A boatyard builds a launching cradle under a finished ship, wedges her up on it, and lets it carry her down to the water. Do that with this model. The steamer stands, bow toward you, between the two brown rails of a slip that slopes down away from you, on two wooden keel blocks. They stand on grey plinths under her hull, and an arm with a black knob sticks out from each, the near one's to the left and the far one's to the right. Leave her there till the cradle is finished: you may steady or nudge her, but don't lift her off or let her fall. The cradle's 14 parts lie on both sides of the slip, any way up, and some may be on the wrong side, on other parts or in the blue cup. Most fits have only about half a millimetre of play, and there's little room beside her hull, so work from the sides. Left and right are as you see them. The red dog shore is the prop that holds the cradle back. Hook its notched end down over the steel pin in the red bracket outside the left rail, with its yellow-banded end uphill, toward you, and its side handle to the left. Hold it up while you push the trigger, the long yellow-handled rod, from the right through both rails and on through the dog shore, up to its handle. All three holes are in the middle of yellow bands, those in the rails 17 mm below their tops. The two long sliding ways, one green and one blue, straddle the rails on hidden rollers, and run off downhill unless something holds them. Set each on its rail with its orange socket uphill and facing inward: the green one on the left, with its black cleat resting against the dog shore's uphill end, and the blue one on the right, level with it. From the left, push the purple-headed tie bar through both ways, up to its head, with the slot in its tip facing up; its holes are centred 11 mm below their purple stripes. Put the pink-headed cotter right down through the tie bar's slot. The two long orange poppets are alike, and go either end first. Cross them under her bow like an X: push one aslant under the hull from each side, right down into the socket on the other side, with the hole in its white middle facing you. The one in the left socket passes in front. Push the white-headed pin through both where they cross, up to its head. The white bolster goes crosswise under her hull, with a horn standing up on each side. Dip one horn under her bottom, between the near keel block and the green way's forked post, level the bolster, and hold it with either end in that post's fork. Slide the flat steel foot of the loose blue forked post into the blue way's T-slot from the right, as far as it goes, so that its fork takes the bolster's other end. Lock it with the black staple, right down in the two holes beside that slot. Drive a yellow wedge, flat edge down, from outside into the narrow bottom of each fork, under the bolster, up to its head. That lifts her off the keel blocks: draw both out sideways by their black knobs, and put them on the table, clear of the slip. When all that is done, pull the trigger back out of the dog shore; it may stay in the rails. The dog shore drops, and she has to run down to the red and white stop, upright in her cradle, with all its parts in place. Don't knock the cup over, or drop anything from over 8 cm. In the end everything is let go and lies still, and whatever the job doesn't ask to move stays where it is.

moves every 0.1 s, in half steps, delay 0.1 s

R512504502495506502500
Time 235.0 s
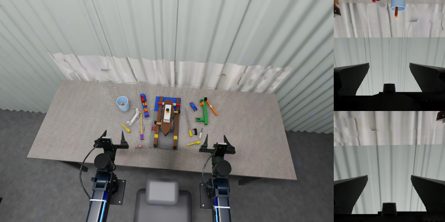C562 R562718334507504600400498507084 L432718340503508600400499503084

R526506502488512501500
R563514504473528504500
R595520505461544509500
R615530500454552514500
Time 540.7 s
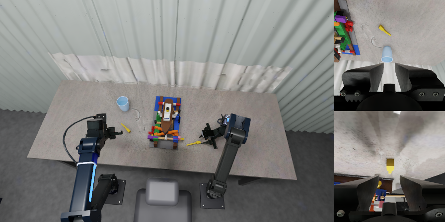C562 R556784348430570487520501402040 L425718340495581558400499493023

hold
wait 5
R497506501
R496514500
R488530501
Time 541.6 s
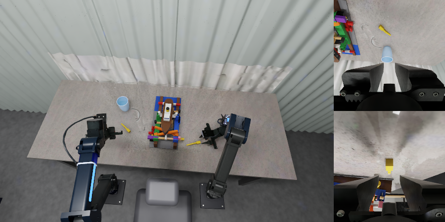C562 R556784348431571486520500402040 L425718340495581558400499493023

R483544498
R483542498
R484536500
R489524503
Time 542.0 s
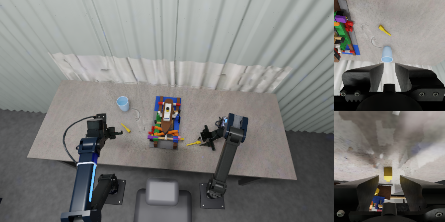C562 R554791347431571485521500402040 L425718340495581558400499493023

R491514504
R495506504
R496504503
R496502503499504502460
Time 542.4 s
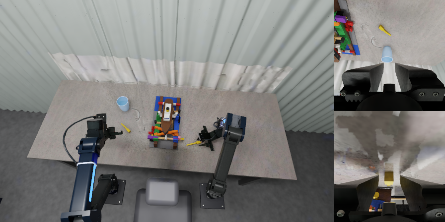C562 R552793347432572485521500402040 L425718340495581558400499493023

R496502503499504502460
R496502503501502503473
R496502503501502503485
R497502501501500503485
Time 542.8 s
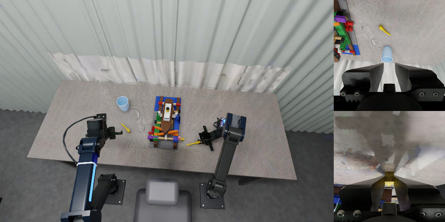C562 R552793347431571486520500402015 L425718340495581558400499493023

R499502502500500500485
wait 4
R502492501
R502484501
R503462504
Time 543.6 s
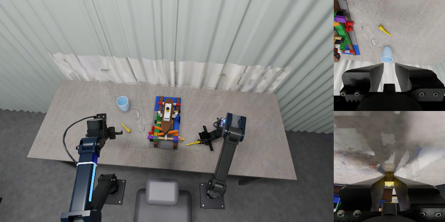C562 R552793347430571486520500402015 L425718340495581558400499493023

R502442508498502499490
R508434532496508500490
R514436555493514501490
R513436577490520502490
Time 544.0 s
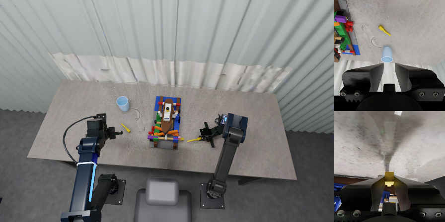C562 R553784353431572488518501402015 L425718340495581558400499493023

R509432586487524502490
R488446591486526504490
R473458590484526505490
R453470579485522508490
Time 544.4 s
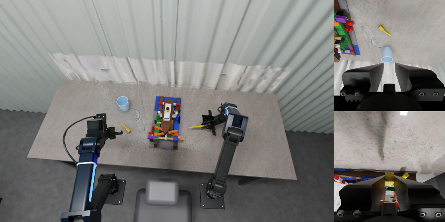C562 R556775371431573496503497400015 L425718340495581558400499493023

R450474568486520509490
R449486545490516506490
R449496527493512505490
R462500516495506504490
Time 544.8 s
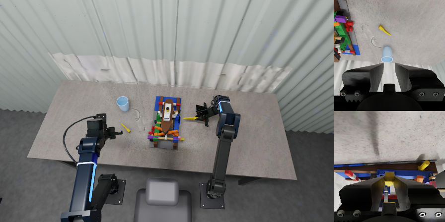C562 R546772382430571497495491401015 L425718340495581558400499493023

R473502508500504504490
R489498503
R494494503
R496488507
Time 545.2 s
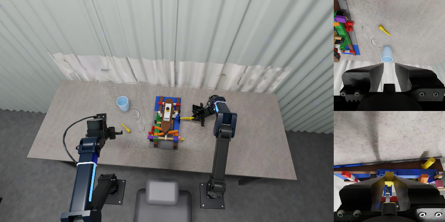C562 R542774383430571497493489401015 L425718340495581558400499493023

R497488505
R497488505
R497488505
R498490504
